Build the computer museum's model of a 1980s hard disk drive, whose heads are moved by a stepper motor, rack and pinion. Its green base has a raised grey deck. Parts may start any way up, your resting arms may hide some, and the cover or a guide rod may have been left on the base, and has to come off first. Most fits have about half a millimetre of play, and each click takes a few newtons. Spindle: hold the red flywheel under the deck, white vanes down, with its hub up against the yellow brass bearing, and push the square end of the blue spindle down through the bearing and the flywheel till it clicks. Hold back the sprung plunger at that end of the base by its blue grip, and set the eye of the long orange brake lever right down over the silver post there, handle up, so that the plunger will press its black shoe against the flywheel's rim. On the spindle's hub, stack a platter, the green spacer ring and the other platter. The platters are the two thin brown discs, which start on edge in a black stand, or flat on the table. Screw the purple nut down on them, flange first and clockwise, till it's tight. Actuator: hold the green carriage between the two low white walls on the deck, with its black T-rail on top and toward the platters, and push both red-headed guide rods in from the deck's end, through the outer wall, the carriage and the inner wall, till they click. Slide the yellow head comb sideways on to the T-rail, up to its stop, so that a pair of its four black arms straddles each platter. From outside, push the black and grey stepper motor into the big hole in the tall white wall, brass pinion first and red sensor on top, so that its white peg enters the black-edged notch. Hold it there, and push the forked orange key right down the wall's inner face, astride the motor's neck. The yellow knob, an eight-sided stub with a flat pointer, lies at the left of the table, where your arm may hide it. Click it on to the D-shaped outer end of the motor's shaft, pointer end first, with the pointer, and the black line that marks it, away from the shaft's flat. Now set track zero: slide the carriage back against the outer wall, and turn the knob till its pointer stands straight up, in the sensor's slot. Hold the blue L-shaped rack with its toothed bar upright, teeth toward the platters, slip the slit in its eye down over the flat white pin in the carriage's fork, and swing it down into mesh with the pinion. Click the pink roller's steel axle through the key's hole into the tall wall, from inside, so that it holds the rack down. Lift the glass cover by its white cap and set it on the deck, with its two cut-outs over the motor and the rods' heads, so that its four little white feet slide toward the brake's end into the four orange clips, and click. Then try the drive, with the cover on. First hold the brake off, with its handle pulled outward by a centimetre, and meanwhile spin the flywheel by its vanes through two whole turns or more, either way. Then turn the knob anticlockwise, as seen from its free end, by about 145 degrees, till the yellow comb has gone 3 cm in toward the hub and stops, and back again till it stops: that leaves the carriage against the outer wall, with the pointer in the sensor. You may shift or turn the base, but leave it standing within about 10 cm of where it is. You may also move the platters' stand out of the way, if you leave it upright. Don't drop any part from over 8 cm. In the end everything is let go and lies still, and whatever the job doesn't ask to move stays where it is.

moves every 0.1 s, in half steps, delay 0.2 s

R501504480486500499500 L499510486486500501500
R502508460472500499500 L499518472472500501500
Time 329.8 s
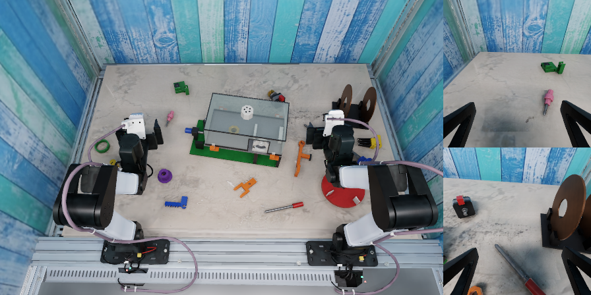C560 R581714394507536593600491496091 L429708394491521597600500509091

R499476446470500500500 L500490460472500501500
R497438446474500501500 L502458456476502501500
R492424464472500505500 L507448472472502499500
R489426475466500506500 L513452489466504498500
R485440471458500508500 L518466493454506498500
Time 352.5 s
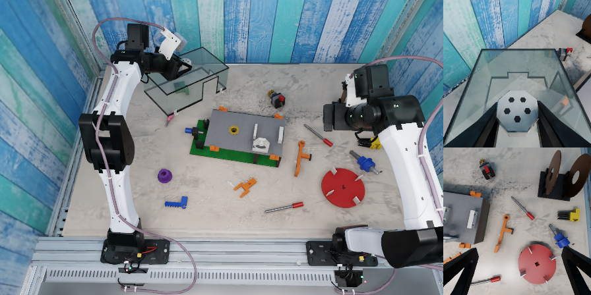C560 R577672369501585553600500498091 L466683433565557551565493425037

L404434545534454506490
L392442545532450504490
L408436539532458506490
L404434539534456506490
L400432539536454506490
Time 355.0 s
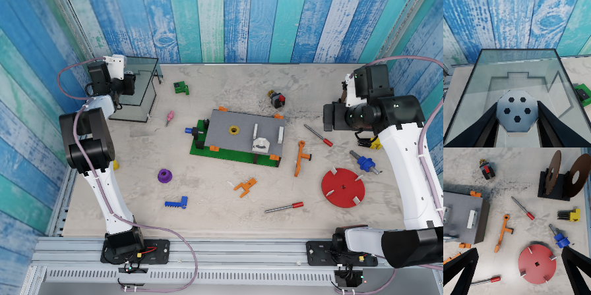C560 R577672369501585553600500498091 L410708445514546588599496486037

L447500509518474507490
L450502507516474507490
L450506505514474507490
L452510504512474507490
L452512504512474507490
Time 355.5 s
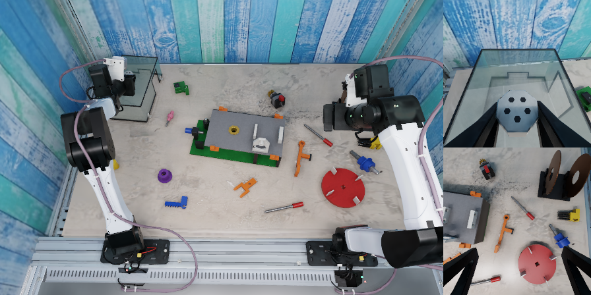C560 R577672369501585553600500498091 L410710446513543589599497487037

L452510504510474507490
L452508502508474506490
L452508500508474504490
L452508500508474504490
L452508500508474504490
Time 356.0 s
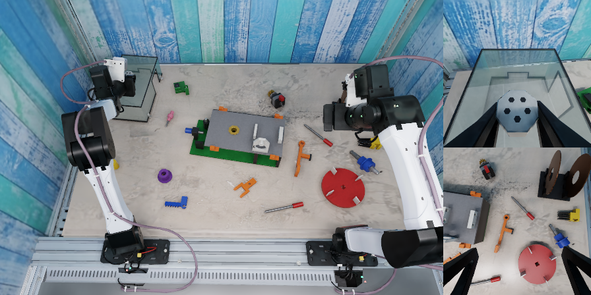C560 R577672369501585553600500498091 L410710447513541590599498487037

L452506500508474504490
L454506502506476504490
L456502502504478504490
L462502500502480504490
L472502501502486504490
L482502499500490504490
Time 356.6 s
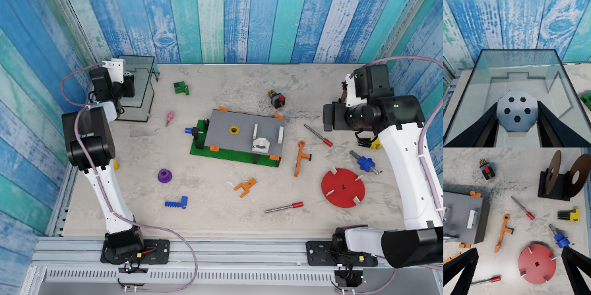C560 R577672369501585553600500498091 L407711447508539592600498492037

L494502500
hold
hold
hold
hold
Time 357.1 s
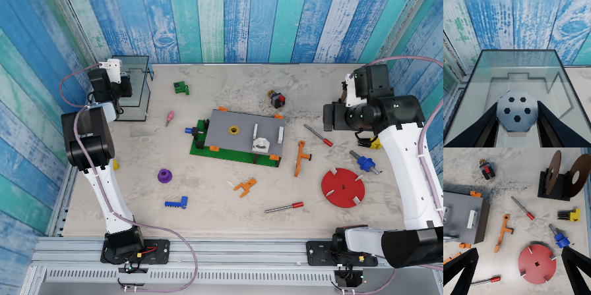C560 R577672369501585553600500498091 L404711447502538592600499498037

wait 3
L502498500
L502496500
L502496500500502502514
L502496500500502502514
L502496500500502502513
L506498500
L508500498
L508500498
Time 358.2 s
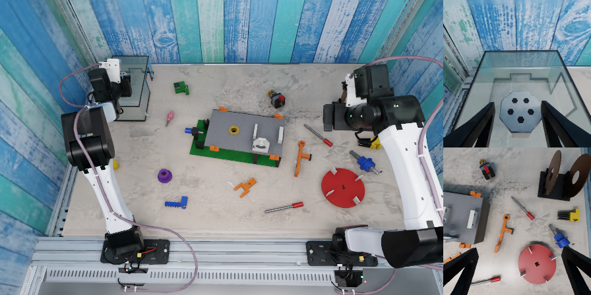C560 R577672369501585553600500498091 L403711447500538593600501499049

L508496494
L507494490
L507492484
L507492478
L505484476
L505474474
L503474478
L503474484
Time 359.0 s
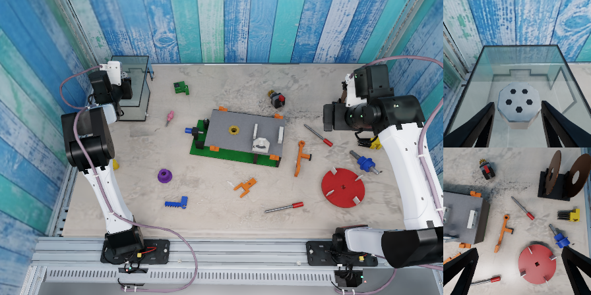C560 R577672369501585553600500498091 L403712445500539592600501499049

L505474488
L505474490
L505474490
L504476494
L506482496
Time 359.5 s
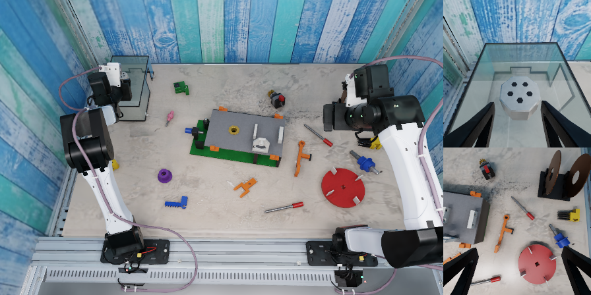C560 R577672369501585553600500498091 L403712444500539592600501500049

L506496496
L506506496
L504510496
L502508498
L502504500
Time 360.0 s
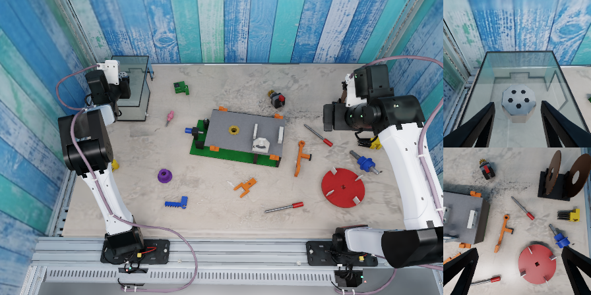C560 R577672369501585553600500498091 L403708443502537593600500498049

L500502500
hold
hold
hold
R492502498496492496500 L499490476
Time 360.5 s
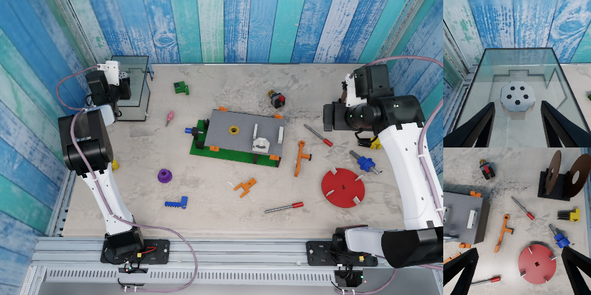C560 R577672369501585553600500498091 L403709443502538592600500498049

R484504495494484492500 L500480452
R470508490491470486500 L498478456
R463512484487460479500 L495474478
R461514480483454475500 L496484498
R463516480481452473500
R467518478479452471500 L500504500
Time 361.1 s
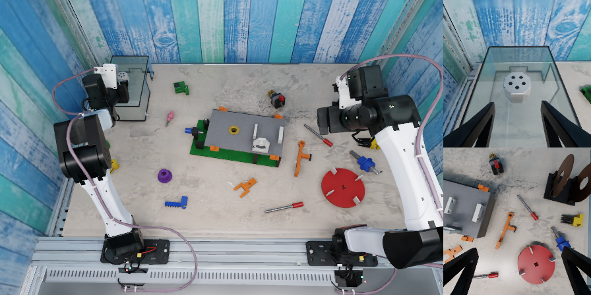C560 R572672368498586551599495512091 L403706437502538592600500498049

R469520476480450469500
R471524472482450467500
R473526473482450467500
R475526471484450467500
R477526473484450467500
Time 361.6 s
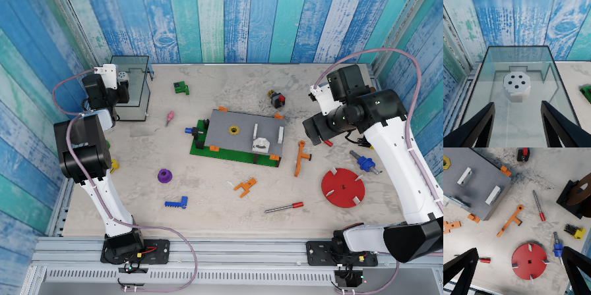C560 R563674365494590544589485542091 L404706436502539592600499498049

R479524473484448467460
R479524471484448467460
R479524471484448467469
R480522469484448467489
R484520469486448469494
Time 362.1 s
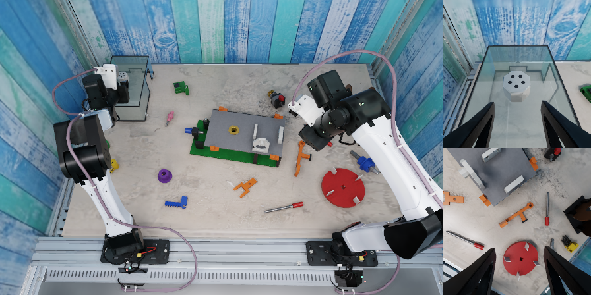C560 R556678360495593536569477569049 L404706436502539592600499498049

R486520469486448469500
R486520467486448467500
R486522467484448467500
R488522465484448467500
R490520465486448467500 L498504500
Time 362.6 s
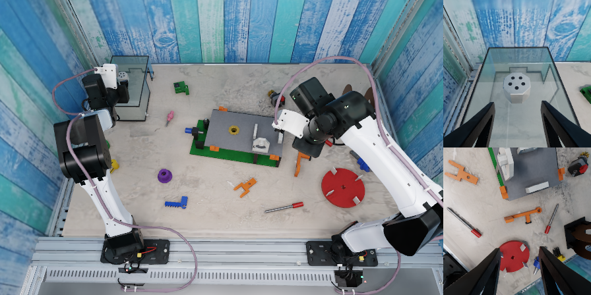C560 R549680355496595531540473588041 L404706437502538593600500498049

R492518464486446467500 L498504500
R492518464486446467500 L500504500
R494520466486448467500
R494518466486448467500
R481536479484448465500
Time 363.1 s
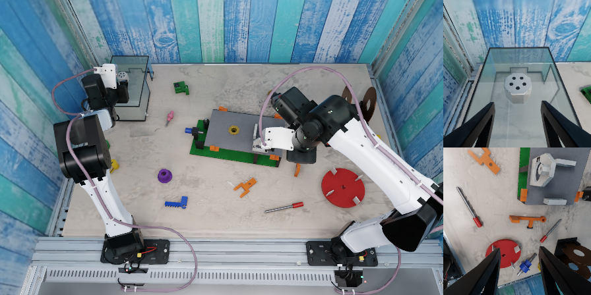C560 R544683350499597526507474596041 L403706436502538593600500498049

R468552492484448465500
R476548501485462471500
R474552509489466475500
R467556514493468480500
R455570518493466478500
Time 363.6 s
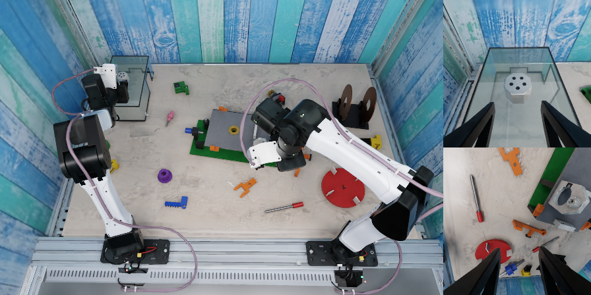C560 R537689347506598519476483596041 L403706436502538593600500498049

R467562512493474480500
R469568510491474480500
R472574507491474480500
R466590504489468475500
R476578501491474478500
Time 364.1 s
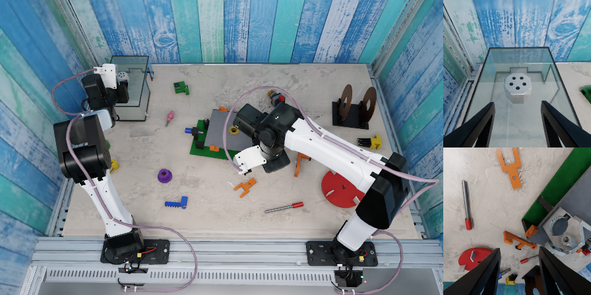C560 R528698350509598519461486591041 L403706436502538593600500498049

R480580499491474478500
R486576497493476480500
R488582495491476478500
R492580492491478478500
R498564492491482480500
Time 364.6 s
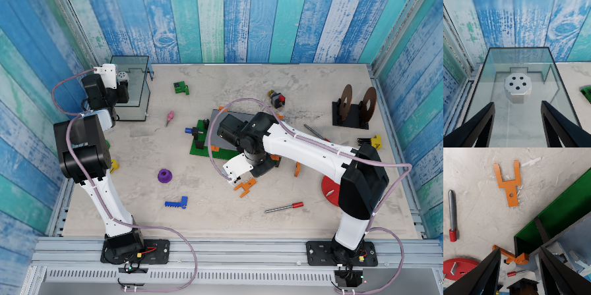C560 R521710352512598517447491585041 L403706436502538593600500498049

R508556492493486482500
R514552493493490484500
R520552491493492484500
R521550489493494482500
R521548489493494482500
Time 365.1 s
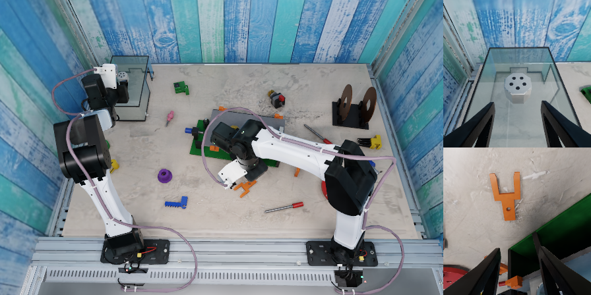C560 R517718352513598517441493581041 L403706436502538593600500498049

R523548489493494482500
R525548489493494482500
R525546487493494484500
R525538487493494484500
R525532487493494484500
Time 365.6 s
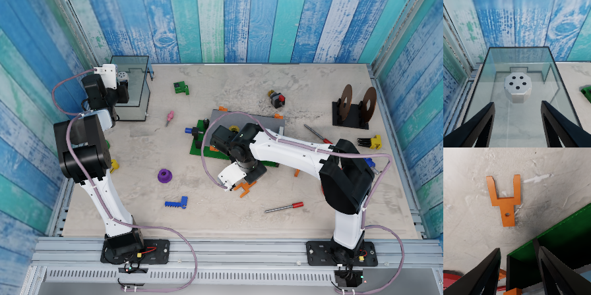C560 R517722353513598517441494580041 L403706437502538593600500498049

R523528489493496484500
R525528487493496482500
R525528487493496482500
R525524487493496484500
R521514487495496488500
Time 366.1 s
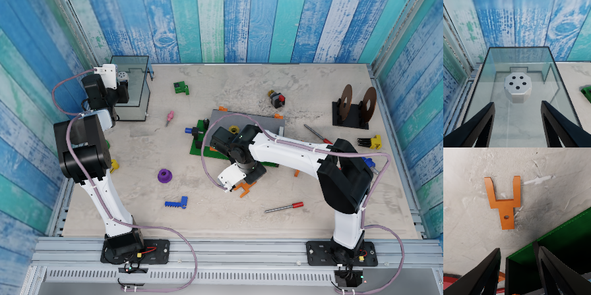C560 R517724353514597517440494580041 L403706437502538593600500498049

R515504489496498492500
R510500491496498494500
R508500492
R506500496
hold
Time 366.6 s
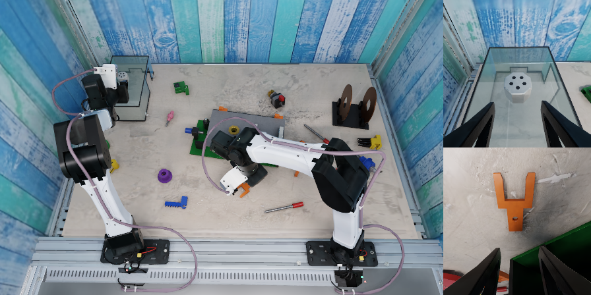C560 R519726352519597516438499579041 L403706437502538593600500498049

hold
hold
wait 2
R494518506504502504500
R490532509506502506500
R485542513508502508500
